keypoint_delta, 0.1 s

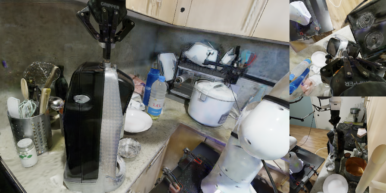R -82 68 361, 3 100 -1, -86 2 -51, 1. Camera 512, 7 42 91, 99 -17 0

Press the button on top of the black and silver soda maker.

R505514501492500500499500505
